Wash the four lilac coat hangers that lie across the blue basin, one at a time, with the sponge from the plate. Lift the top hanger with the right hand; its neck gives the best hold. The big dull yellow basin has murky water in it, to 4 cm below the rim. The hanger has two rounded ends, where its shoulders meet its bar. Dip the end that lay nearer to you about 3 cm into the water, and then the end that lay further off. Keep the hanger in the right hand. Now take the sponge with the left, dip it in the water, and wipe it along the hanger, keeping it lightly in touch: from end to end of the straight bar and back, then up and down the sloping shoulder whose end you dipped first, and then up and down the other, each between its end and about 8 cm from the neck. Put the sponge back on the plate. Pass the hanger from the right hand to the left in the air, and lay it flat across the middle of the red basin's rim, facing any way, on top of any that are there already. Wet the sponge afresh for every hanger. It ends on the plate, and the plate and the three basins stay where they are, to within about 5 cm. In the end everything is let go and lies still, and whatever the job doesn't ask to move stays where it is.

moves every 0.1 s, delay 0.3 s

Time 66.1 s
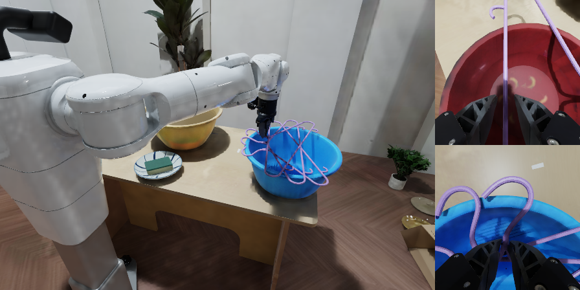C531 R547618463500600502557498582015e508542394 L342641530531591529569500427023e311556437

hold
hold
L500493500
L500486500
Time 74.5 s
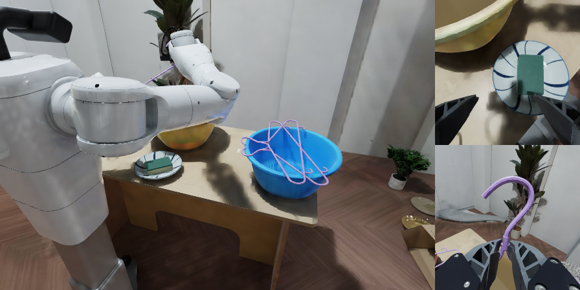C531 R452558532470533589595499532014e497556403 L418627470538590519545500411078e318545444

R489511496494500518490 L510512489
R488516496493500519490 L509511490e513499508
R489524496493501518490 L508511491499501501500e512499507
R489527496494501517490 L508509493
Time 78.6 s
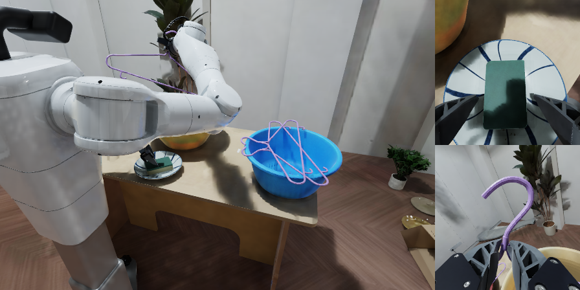C531 R448546522453525585584541535014e500561399 L435647462543588517538500408078e335554453

R523487474509496494490 L501504502500500500460e499506498
R523487474510497494490 L501500501500500499460
R522486474510497494490 L500499502501500499460
R521487474509497494490 L500499502500499500460
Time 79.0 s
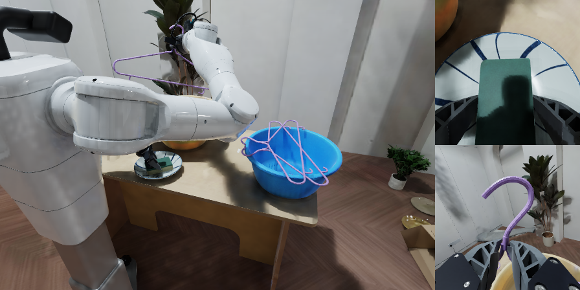C531 R456540512449517584585529545014e509561388 L437653463543589517538499407062e339558453

R521486474510496494490 L500500501500499500460
R519487474511496494490 L501493501
R519488474510497494490 L500486501
R517489475510496493490 L501474501
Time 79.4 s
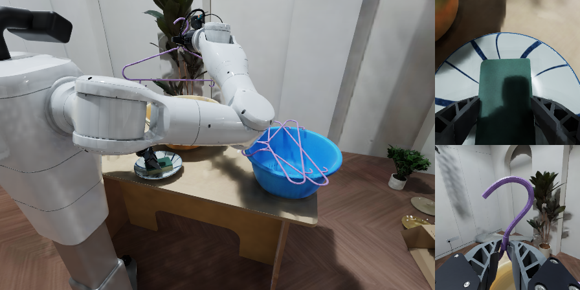C531 R464534501446510584584515553014e516560377 L437654463543589517538499408058e338558453

R516488475511496493490 L501466501501499499490
R514489477510497494490 L502462500502498498490
R512490477510496494490 L501463499
R510490478511496493490 L501463499501499498490
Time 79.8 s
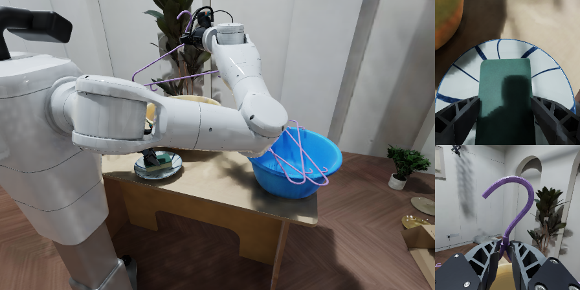C531 R471529490441502581581498559014e520559367 L436647463543589517539499408058e337556453

R510491479510497493490 L501462500501498498490e489492496
R507491479510496494490 L501462499501498498490e490493496
R506492480511496494490 L502462499501498498490
R505494483510497494490 L501465500
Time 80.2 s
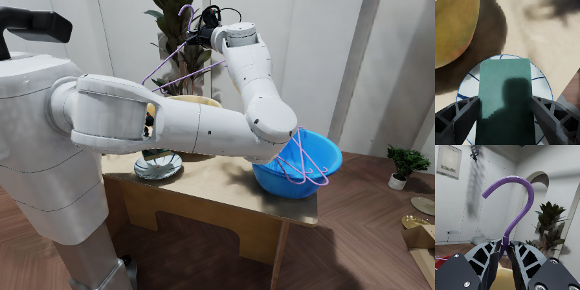C531 R475524481436495577576481562014e523557359 L436633462544588519541500409058e333551452

R503495486507497495490 L501470500502499498490
R502496489506497496490 L501476500
R502497494504499498490 L500486500
R502499496503500498490 L500488501501499500490
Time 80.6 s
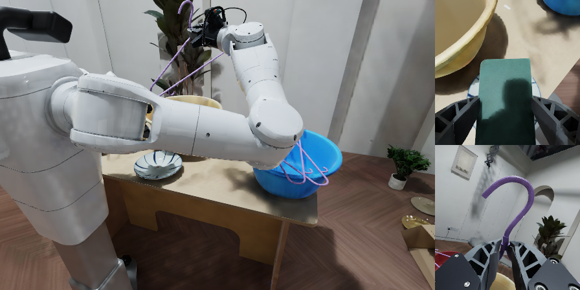C531 R477521473431490571570465563014e524556353 L436618462545587521544500410058e330547451

R500498495503499498490 L500488500
R500498495503499498490 L501487500
R500498496503499498490 L501489500501500499490
R500499496502499498490 L500490500
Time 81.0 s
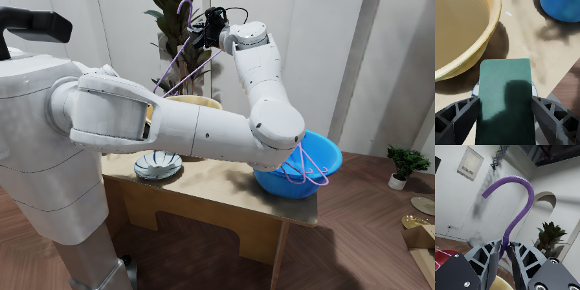C531 R477520470429488570567459562014e524556351 L436613461545587522545500411058e329545451

R500498496502499498490 L500491500
R501498496503499498490 L500491501501499500490
R501498497 L500491501
L501494500
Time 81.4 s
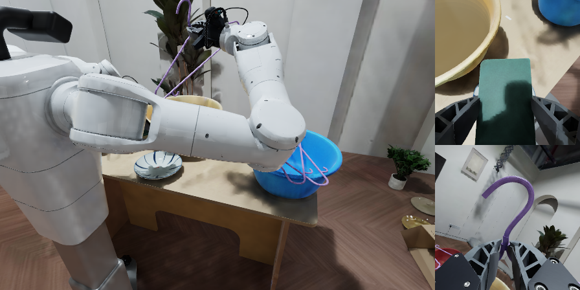C531 R477519469428488568565456561014e524556351 L436610461545586523545500411058e328543451

L501497500
hold
hold
R496499495505498497490 L501488503500498499490
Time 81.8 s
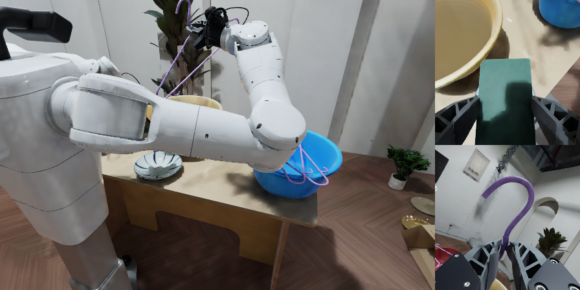C531 R477519468427487567564454561014e524556350 L436608461545586524546500411058e328542451

R492498490509496495490 L501477506501497498490
R490497488510496494490 L504477519502497497490
R490497488510496494490 L506484528502496497490
R490497487510496494490 L507493534502496498490
R491498488510496494490 L508497534501497499490
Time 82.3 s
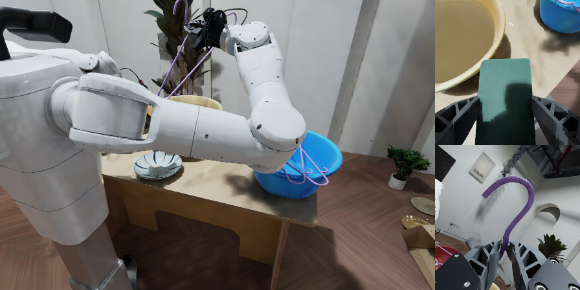C531 R475518465424485564560445559014e524556350 L437603463546585525548500412058e328541451

R490497488510496494490 L507500535500497499490
R490497488510496494490 L507501536501496498490
R490497488509496494490 L507501535501496498490
R491497489509496495490 L507501534500497499490
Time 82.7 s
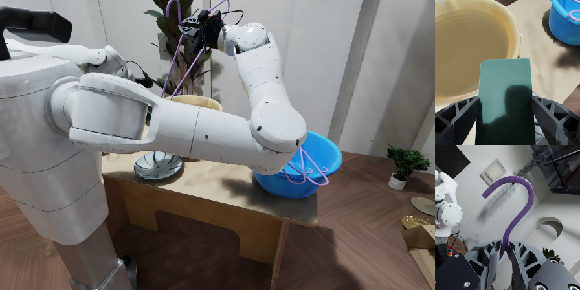C531 R470517459419483556550430552014e524556349 L440600478547583529552500414058e331540452

R491497490509496495490 L507501535500497499490
R491497491508496495490 L507502536501496498490
R491497491507496495490 L506506535501496498490e514497505
R492496491508497496490 L506509534501497499490e515497505
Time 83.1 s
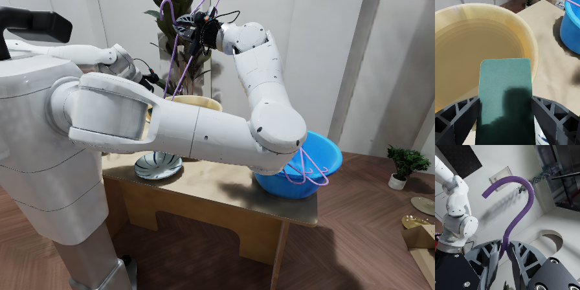C531 R467516455415483549541420544014e524556349 L444600491548582532555500417058e335541454

R493496491508497496490 L505514533501497500490
R493497492506497497490 L505518531500497499490
R493497493506497497490 L504526526500497499490
R493496493506498497490 L503529523500497500490
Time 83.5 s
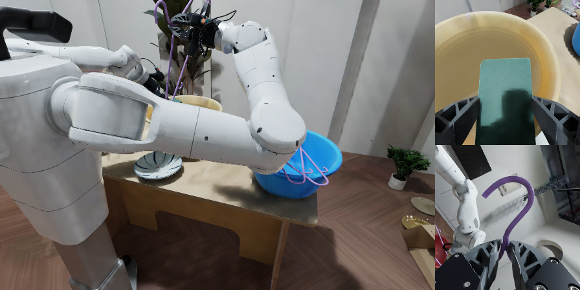C531 R464515451411484543533413537014e524557350 L447602505549580535558500419058e341541456

R494496494505498497490 L502533517
R494497494505498497490 L501534515500498500490
R495497494505498497490 L500537511
R495497494505498498490 L501538508
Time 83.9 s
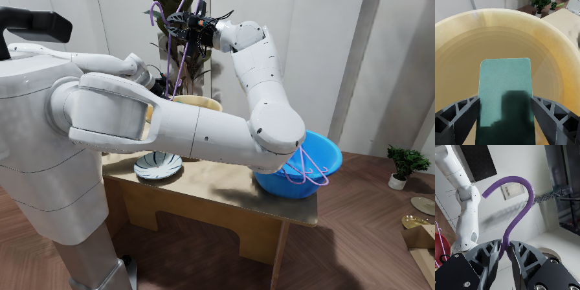C531 R462514449410485540529410532014e524557351 L449611513549579537560500420058e346545457

R496497497503498499490e499505505 L500535507
R498498499e499505505 L499531506
L498507502499501496490
L498485498499503493490
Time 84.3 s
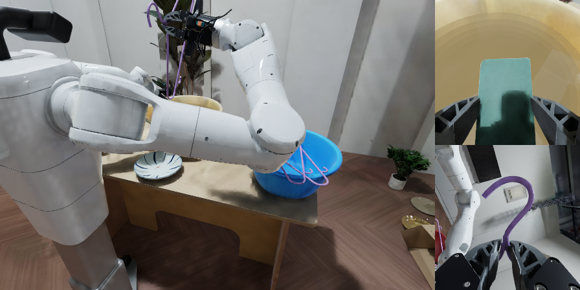C531 R460514447408486536524407527014e524557351 L450625518549579538561500421058e350550457

L497470498500504490490
L500465495500505489490e475498495
L498465494499506489490e475499494
L499465492499506488490
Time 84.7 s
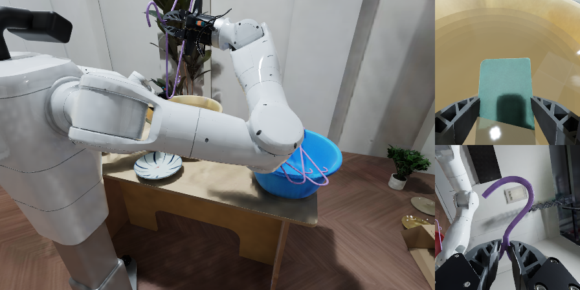C531 R460513447408486536525407527014e523558352 L450624518555576535559495419058e348551457

L497467492499506487490
L498466490499507487490
L497467488500507487490
L497467486500507486490
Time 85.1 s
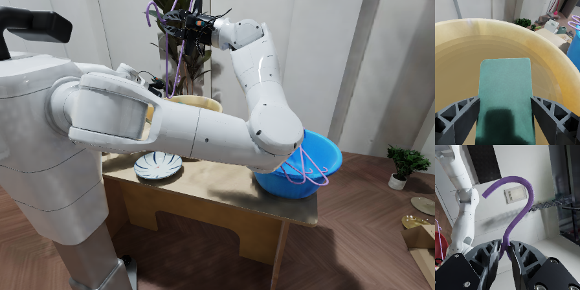C531 R460513447408486536525407527014e523558352 L450609514572564528548483414058e338550454

L496471483499507485490
L496474480499507485490
L495478476499508485490
L495479474498509485490
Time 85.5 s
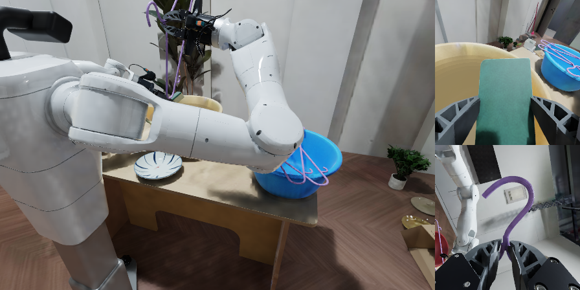C531 R460513447408486536525407527014e523558352 L449597509584550520536475410058e330549451

L495482473498508485490e485513489
L495482472499508484490e486514489
L495483471498508484490
L495484472498508485490
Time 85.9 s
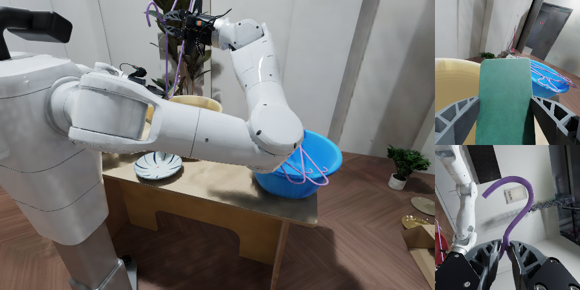C531 R460513447408486536525407527014e523558352 L447587499595530508519467407058e323551447

L495483471498508484490
L495483471498509484490
L495486474499508486490
L496488479499506488490
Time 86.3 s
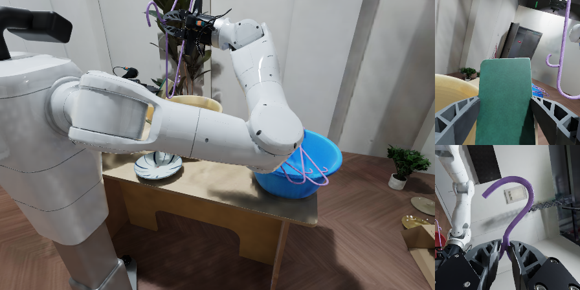C531 R460513447408486536525407527014e523558352 L445577486600504495496463407058e319555443

L497491482499505491490
L498496490499503495490
L499495492499502495490
L498494491499502495490
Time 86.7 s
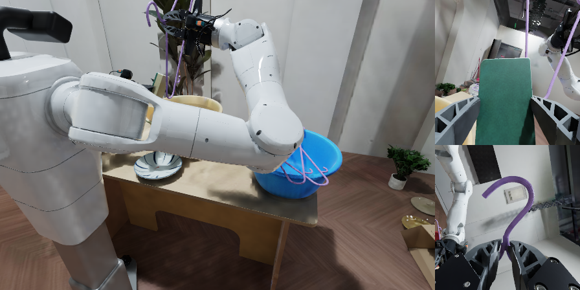C531 R460513447408486536525407527014e523558352 L444572477598486485481464409058e318558442

L499495491499503495490
L499496493500502496490
L499497494500502497490
L498496493499502497490
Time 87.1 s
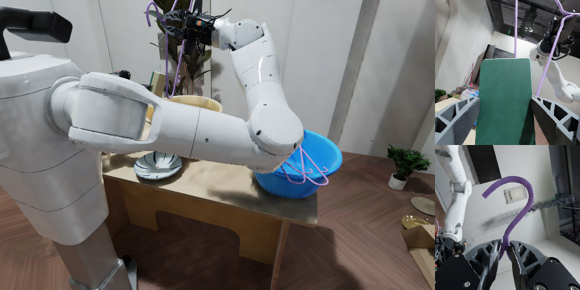C531 R460513447408486536525407527014e523558352 L443569473596479481475465410058e318559442

L499496494499502496490
Re499505502 L499497494500502496490
Re499505502 L499499498
hold
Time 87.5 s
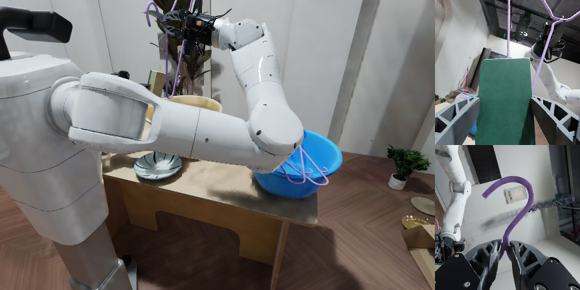C531 R460513447408486536525407527014e523558352 L443568471595476479471465411058e318559442

hold
hold
hold
hold
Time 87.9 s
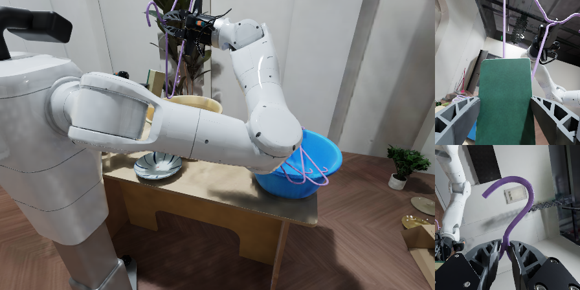C531 R460513447408486536525407527014e523559353 L443567470594473478469466411058e319560442

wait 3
L511501496
L521503493500501500490
L526504489
L526505491501502501490
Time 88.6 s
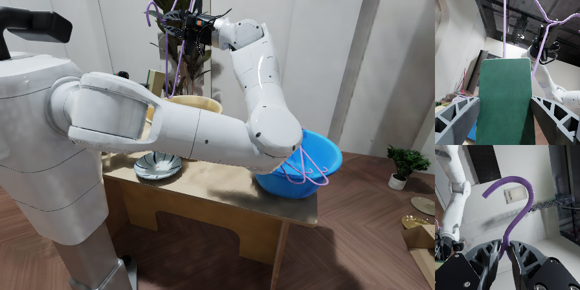C531 R460513447408486536525407527014e523559353 L444567470594473478470466411058e320561443

L522504492
L518503494
L512503496
L508502497500501500490
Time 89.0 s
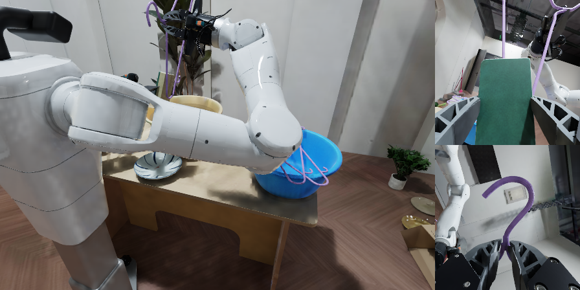C531 R460513447408486536525407527014e523559353 L453568466593473476468467411058e325563445

L506493501
L506483504
L507476507
L507475506e505499503
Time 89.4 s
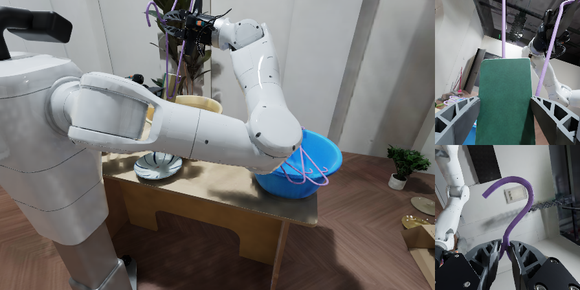C531 R460513447408486536525407527014e523559353 L458568465593473475467467412058e328563447

L507476506e505500503
L506476507500501499490
L506477506
L506476507
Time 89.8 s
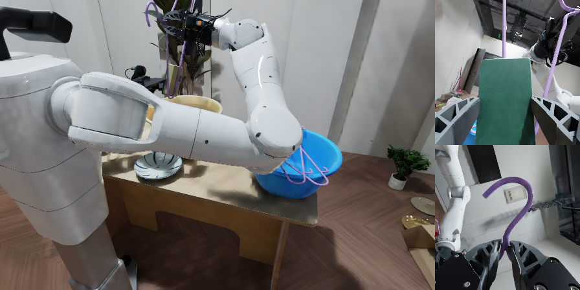C531 R460513447408486536525407527014e523559353 L460560467593474475467467412058e330562448

L507476507
L507475507
L507476506
L506476506
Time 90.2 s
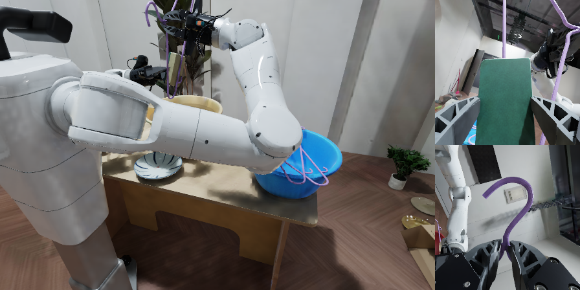C531 R460513447408486536525407527014e523559353 L463550470593473474466466412058e332560450

L506476506
L506475507
L507475507501501500490e511498505
L507476507e511498505
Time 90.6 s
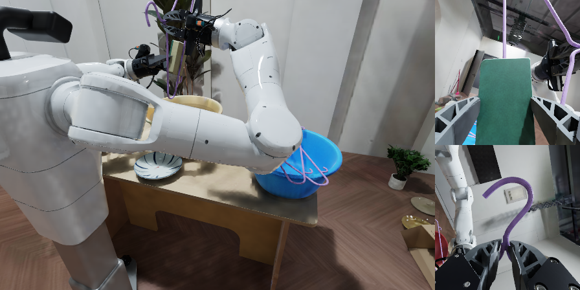C531 R460513447408486536525407527014e523559353 L465541473593473474466466412058e335558452

L506475507
L506476507
L506476507
L507476507
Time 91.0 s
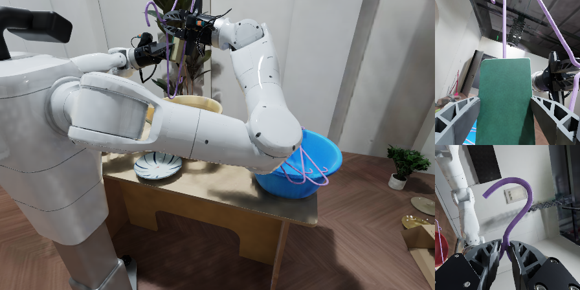C531 R460513447408486536525407527014e523559353 L468532475592473473465466413058e339556454

L507476506500500499490
L506475506
L506476507
L506476507
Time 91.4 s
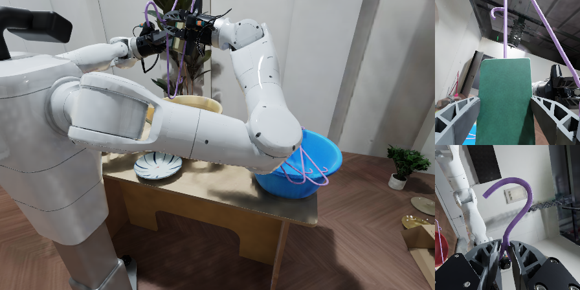C531 R460513447408486536525407527014e523559353 L470524478592473473465467413058e342553455

L507476507500501500490
L507476506
L506475507
L506475506e515494502
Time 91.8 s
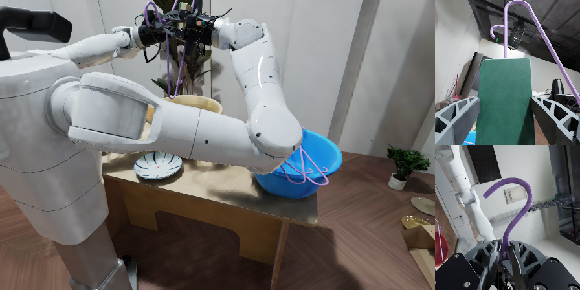C531 R460513447408486536525407527014e523559353 L473514481592472472464466413058e348549457

L506475506e516494502
L506475507
L506476507
L506476506
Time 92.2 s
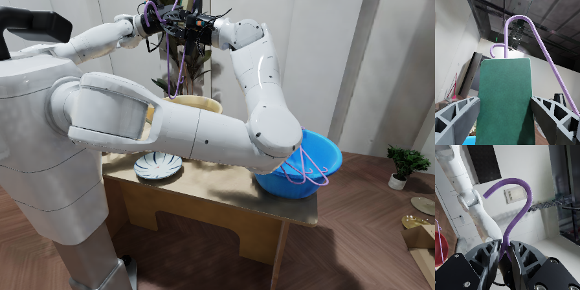C531 R460513447408486536525407527014e523559353 L476505483592472472463466413058e353545458

L506475506
L506475506
L506475506
L506476507500501500490
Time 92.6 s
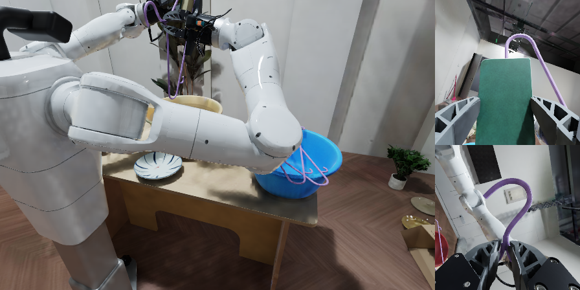C531 R460513447408486536525407527014e523559353 L479496486592472472463466413058e360540458

L506476507
L506476508
L506477507
L506477507
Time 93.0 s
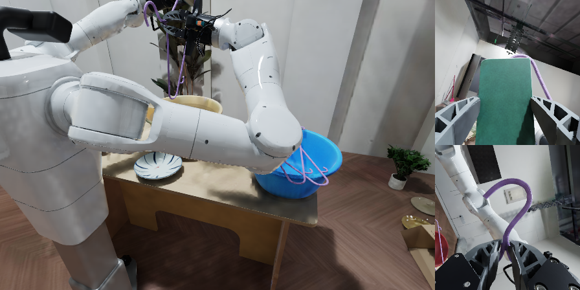C531 R460513447408486536525407527014e523559353 L481487488591472471462466414058e367534457

L504487505
L501495502
hold
hold
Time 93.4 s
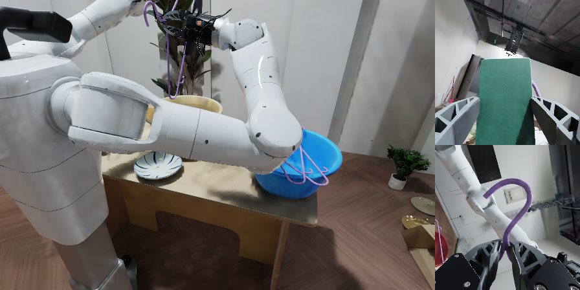C531 R460513447408486536525407527014e523559353 L483479490591472471462466414058e373528456

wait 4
L497514496500501499490
L494528492499503498490
L495526494499503499490
L495525493
L493529490500502499490
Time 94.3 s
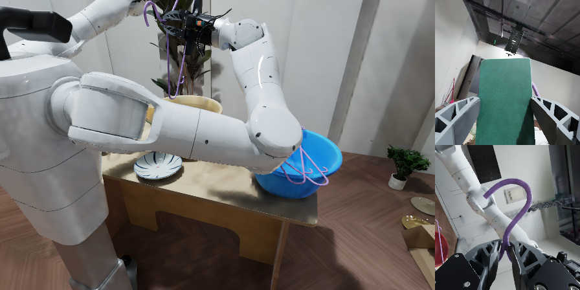C531 R460513447408486536525407527014e523559353 L482481490591471470461467414058e372530456

L495525493
L495525492
L493529490
L495525493
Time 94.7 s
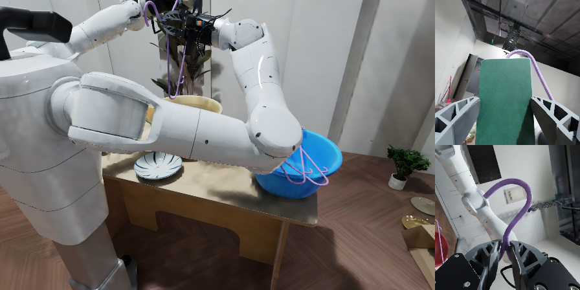C531 R460513447408486536525407527014e523559353 L480492487590470468459467415058e365538458

L495525492e489521499
L494530490e486525498
L495524493
L494524492
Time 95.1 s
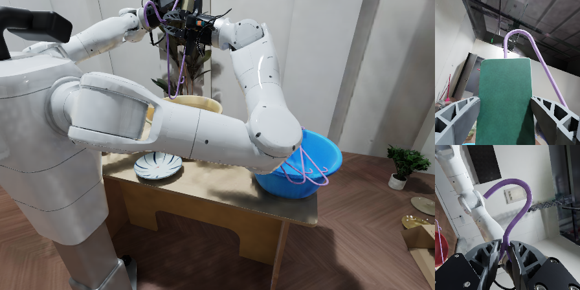C531 R460513447408486536525407527014e523559353 L478502484590470468459467415058e359544458

L493529490
L495525493
L495526492499501500490
L493530490
